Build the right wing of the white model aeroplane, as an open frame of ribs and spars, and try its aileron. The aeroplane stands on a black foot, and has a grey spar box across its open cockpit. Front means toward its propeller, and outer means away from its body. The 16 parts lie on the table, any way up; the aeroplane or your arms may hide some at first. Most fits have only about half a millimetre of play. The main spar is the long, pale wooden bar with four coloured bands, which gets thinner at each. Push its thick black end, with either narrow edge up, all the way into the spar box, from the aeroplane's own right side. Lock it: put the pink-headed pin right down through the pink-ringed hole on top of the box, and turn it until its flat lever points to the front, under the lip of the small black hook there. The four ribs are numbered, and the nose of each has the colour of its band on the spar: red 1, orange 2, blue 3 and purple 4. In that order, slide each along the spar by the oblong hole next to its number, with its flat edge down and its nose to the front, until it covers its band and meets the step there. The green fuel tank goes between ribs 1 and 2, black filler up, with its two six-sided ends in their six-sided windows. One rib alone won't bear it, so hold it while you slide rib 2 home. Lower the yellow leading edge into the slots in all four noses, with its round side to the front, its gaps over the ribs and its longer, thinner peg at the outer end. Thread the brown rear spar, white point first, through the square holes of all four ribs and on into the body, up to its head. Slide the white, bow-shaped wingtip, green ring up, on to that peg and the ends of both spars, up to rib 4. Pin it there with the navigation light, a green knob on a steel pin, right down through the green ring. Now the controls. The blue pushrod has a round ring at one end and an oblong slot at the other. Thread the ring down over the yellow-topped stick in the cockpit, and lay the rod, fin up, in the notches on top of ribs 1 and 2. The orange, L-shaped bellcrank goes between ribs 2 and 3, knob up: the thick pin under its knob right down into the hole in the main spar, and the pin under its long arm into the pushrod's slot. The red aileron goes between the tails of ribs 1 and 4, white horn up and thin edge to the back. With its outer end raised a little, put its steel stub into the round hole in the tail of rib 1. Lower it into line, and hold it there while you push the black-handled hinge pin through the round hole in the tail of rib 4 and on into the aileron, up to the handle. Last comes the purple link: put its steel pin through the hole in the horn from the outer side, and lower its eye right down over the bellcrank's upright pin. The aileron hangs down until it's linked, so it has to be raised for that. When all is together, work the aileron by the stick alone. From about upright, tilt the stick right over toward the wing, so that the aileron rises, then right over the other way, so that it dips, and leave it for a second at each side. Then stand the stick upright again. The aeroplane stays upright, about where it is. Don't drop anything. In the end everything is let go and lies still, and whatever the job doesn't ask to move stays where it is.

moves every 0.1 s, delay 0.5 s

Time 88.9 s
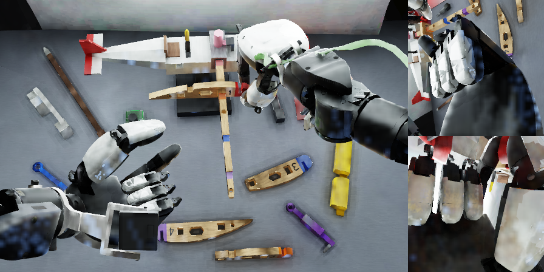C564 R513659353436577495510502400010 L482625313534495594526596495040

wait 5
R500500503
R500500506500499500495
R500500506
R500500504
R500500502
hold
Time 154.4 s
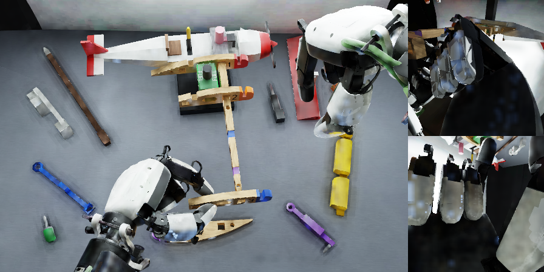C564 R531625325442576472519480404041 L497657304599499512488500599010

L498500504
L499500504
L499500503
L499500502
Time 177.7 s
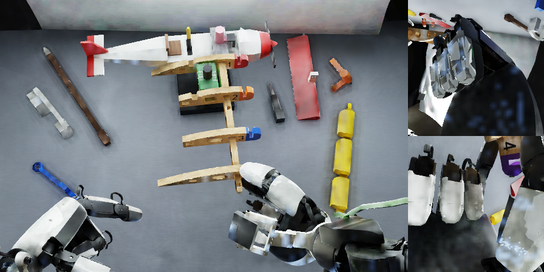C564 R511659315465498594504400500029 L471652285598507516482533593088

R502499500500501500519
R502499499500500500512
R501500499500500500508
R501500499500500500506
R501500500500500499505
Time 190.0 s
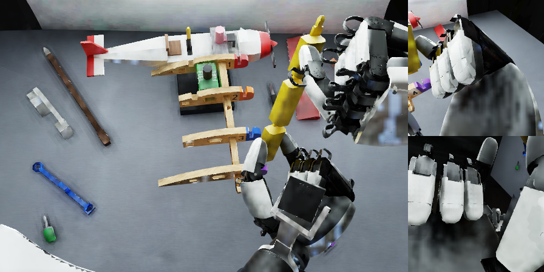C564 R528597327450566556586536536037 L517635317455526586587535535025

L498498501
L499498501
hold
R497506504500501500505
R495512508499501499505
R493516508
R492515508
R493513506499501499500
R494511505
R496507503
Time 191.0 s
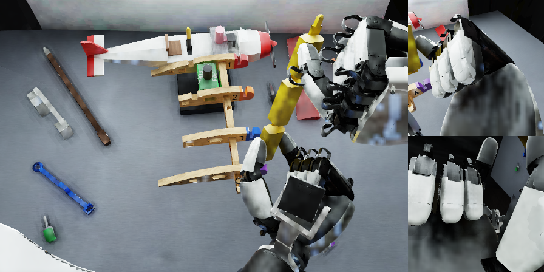C564 R528598328449566556586535536037 L517635317455526585587535535025

R497506503
R498504502
R499502501
hold
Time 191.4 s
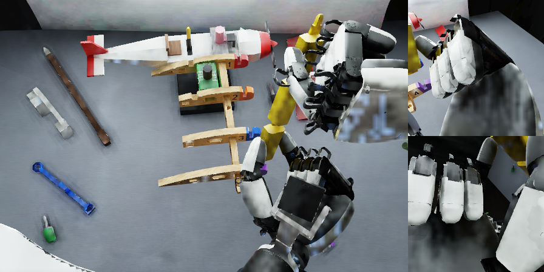C564 R525603330451567556587534535037 L517634317455526585587535535025

hold
hold
R501500500499500500472
R501500500499501500472
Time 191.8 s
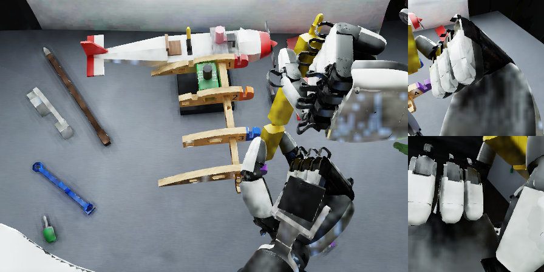C564 R524605331451567556587534535037 L517634317455526585587535535025

R501500501500501500481
R501501501500500500489
R501500501500500500489
R501500500500500500489
L499501501500500501521
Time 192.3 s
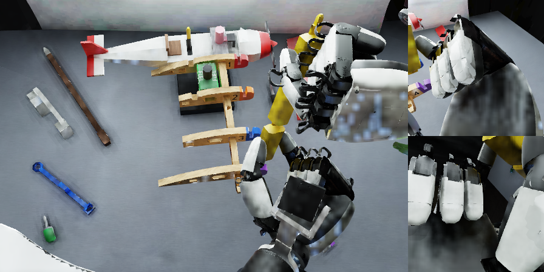C564 R524605331451568555587535535028 L517634317455526585587535535025

L498502502500499501521
L498502502500499501513
L500502500500500500509
L501502499500501500506
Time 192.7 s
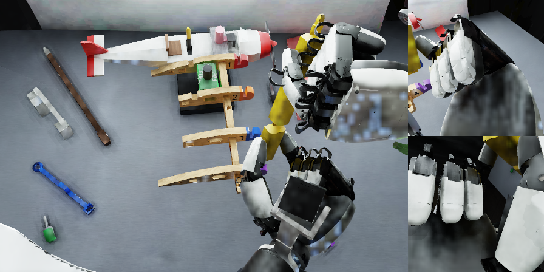C564 R524605331451567555587535535025 L517634317455526586587535535025

L501502499499501500505
L501502499
hold
hold
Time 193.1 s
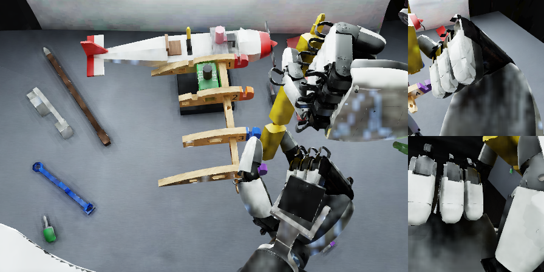C564 R525605332452568556587534534025 L517634317454525585586535536032

hold
L505498490
R500499499 L511496480
R499502499506498498490 L508496477501501503500
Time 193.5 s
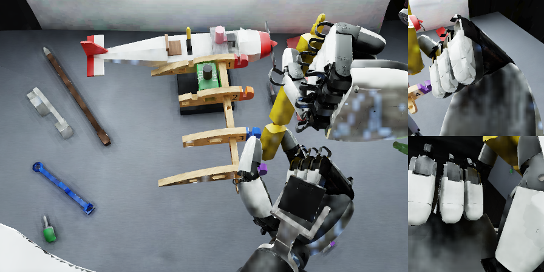C564 R525605332452568555587534534025 L517634317455525586587535536035

R499504500511495495490 L504497476501502506500
R497509499514491492490 L483501484504501514500
R494511497519488491490 L465504490508499522500
R492515496523486489490 L451506495509498527500
R492518496525484487490 L446505497510498528500
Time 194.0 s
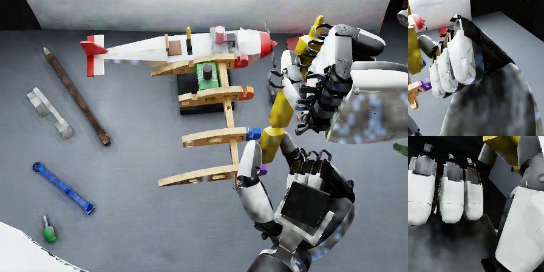C564 R524605331451567556587534536025 L517633314453523585585536537035

R492521496526483486490 L451504499509498524500
R492521496526484486490 L459503498508498521500
R491523496526484486490 L470501498506499516500
R491523497527484487490 L477501498505499512500
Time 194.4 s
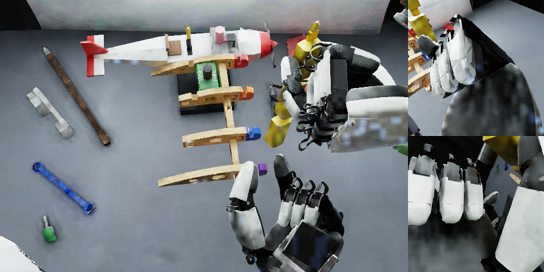C564 R524608331451556566585513552025 L512633307453505588577552538035

R492524498527484487490 L483500499504499509500
R492524498527484486490 L486501499503499507500
R492524498527485486490 L492500499501500504500
R492524498527485487490 L497500500
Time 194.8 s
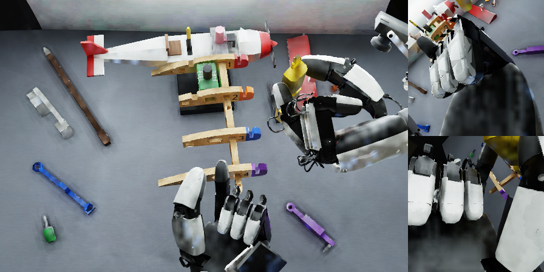C564 R522615329444538574569473567025 L495635306454479586556569546035

R491524497527485487490
R491525497527485487490
R491526497528484487490
R491527497528484487490
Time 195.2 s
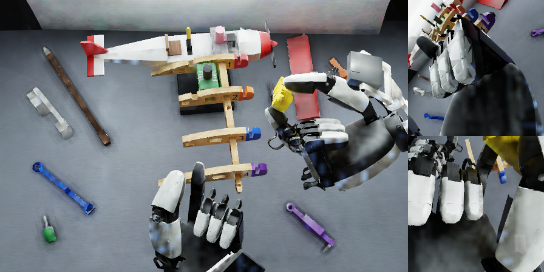C564 R520624328432520571545435562025 L489635305456470585547573550035

R491525497524486489490
R491522497521488491490
R493521498516492493490
R495521499511494495490
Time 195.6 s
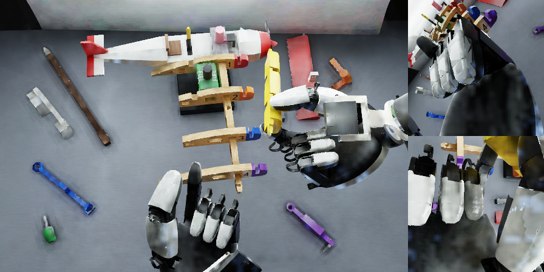C564 R518634327420508560519409537025 L489635306456470585546573550035

R496518499506497498490
R497517499
R498509500
R498503501
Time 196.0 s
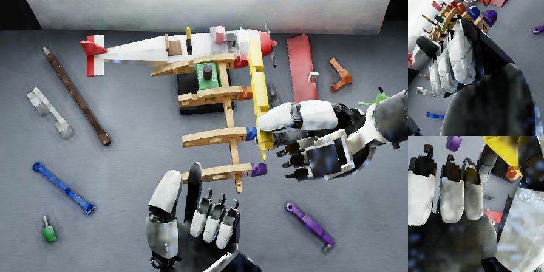C564 R517644326411503546500400507025 L489635305457470585546573550035

R498499501
R498499501
R498499501
hold
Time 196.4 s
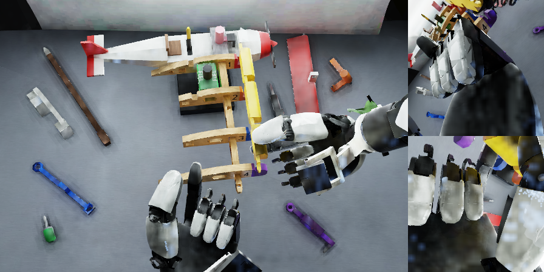C564 R516651325409503542497400499025 L489635305457470585546573550035

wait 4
R501501500501499500490
R502502499
R502502500
R502501499
R502501499
R501501499
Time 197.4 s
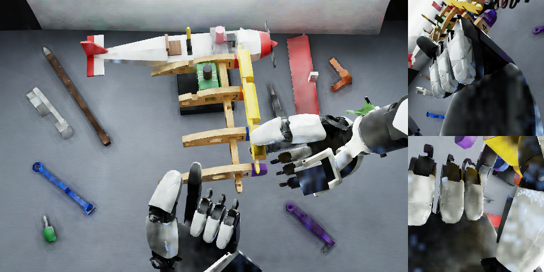C564 R515651325409502542497400499025 L489635305457470585546573550035

hold
hold
hold
hold
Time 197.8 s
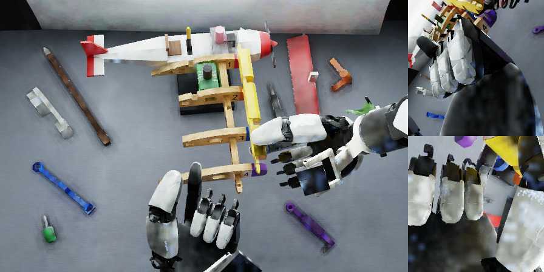C564 R515652325409502542497400498025 L489635305457470585546573550035

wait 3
R500499500500499500490
R500500500
R500501500
hold
R500502500
R500503501
R500503501
R500503500
R499503500
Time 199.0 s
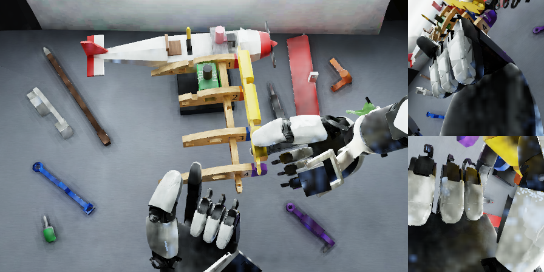C564 R516652325409502541497400498025 L489635305457470585546573550035

R499504500
R499504500
R500504500
R500504500
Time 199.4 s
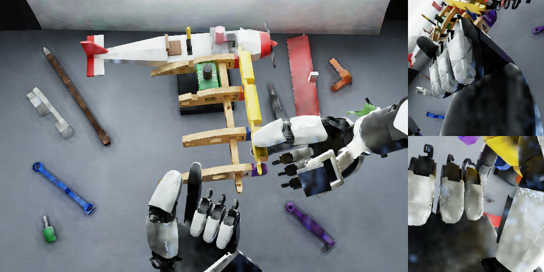C564 R516653325409502541497400498025 L489635305457470585546573550035

R500502500
R499501500
hold
hold
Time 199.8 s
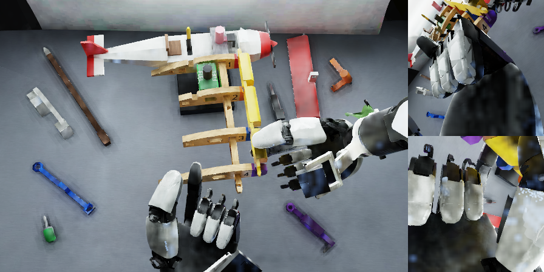C564 R516654325409502541497400498025 L489635305457470585546573550035

R499501499
R500502499
R500503499
R500503500
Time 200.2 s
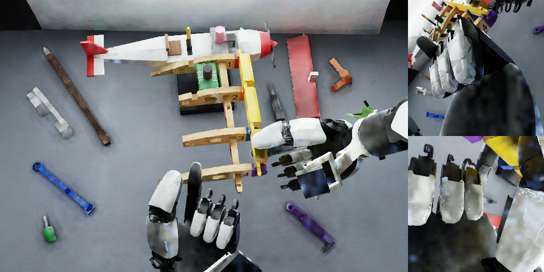C564 R516655325409502541497400498025 L489635305457470585546573550035

R500503500
R500503500
R499502500
R499503500
R500503500
R500503500
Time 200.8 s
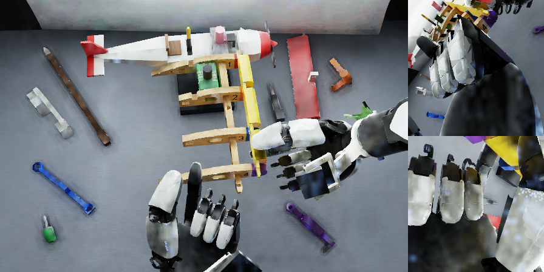C564 R516655325409502541497400498025 L489635305457470585546573550035

hold
hold
hold
hold
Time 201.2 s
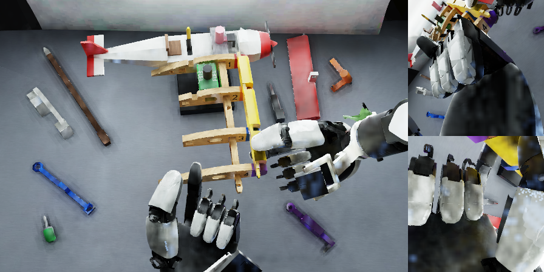C564 R516656325409502541497400498025 L489635305457470585546573550035

hold
R500501500
R500502500
R500503499
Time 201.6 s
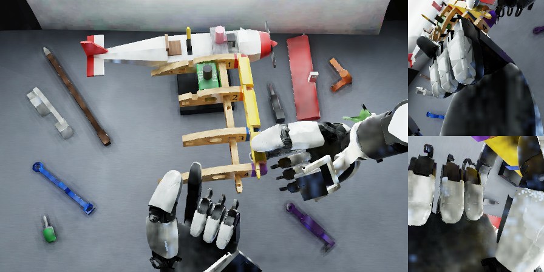C564 R516657325409502541497400498025 L489635305457470585546573550035

R500504500
R500504500
R499504500
R500503500
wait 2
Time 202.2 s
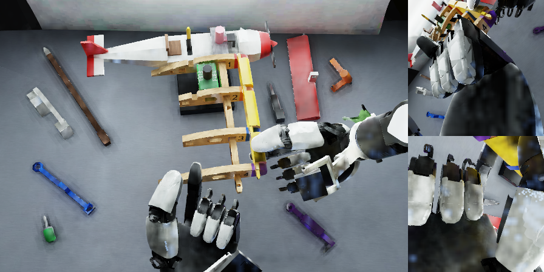C564 R516658325409502541497400498025 L489635305457470585546573550035

hold
hold
hold
R501500500500500500515
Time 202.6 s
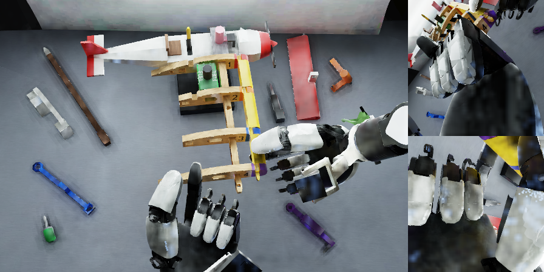C564 R516659325409502541497400498025 L489635305457470585546573550035

R504499500500500500515
R503499500500500500508
R503500501500500500506
R502500500500500500505
R502500501500501499505
hold
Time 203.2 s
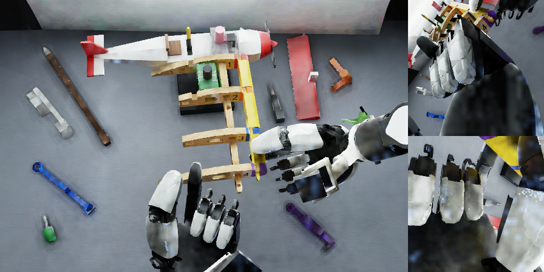C564 R516659325409502541497400498026 L489635305457470585546573550035

hold
hold
hold
hold
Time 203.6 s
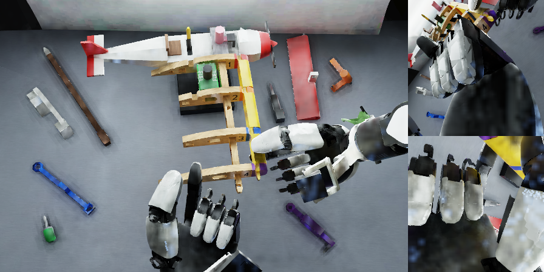C564 R516659325408501540498400498028 L489635305457470585546573550035

hold
R509500501 L497499502496498496488
R517501502 L494499504492497492488
R521500504 L489499508487495487493
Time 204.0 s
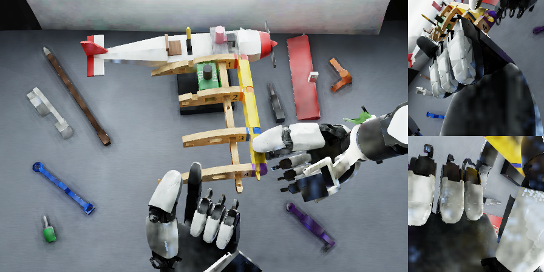C564 R517659326409502541497400498029 L489635305457470585546573550035

R523501505 L485499511485493484500
R519500505 L480500516483490480500
R516500504 L477502519481488477500
R509500503 L474504524481487477500
R504500502 L472505527482486477500
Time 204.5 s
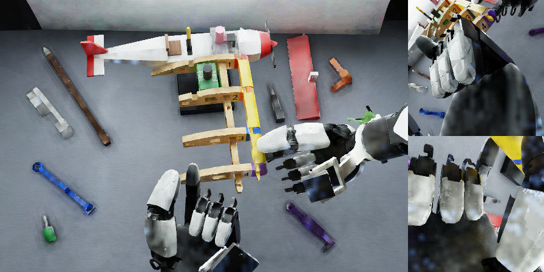C564 R518659325408501540498400497029 L488636306453477586549574546031

L472508528483485476500
L471510529483484475500
L471513529483485475500
L471514530483486475500
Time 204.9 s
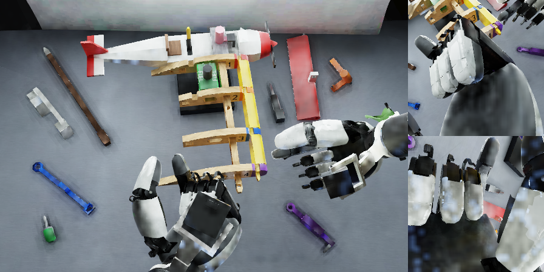C564 R526659327409501541497400497029 L481638312441520578567566534028

L470517530484486474500
L469519531484485473500
L469525531484487474500
L470531530484486473500
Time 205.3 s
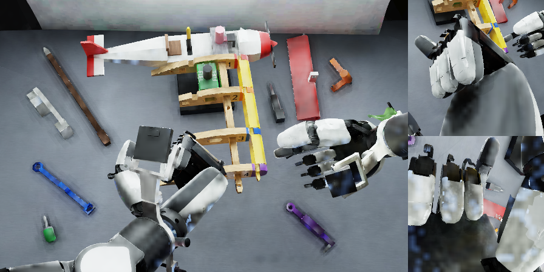C564 R526659327409502541497400497029 L473643320443560555582548533028

L471535526487488478500
L475536523489489481500
L485533515490491484500
L490527512494495489500
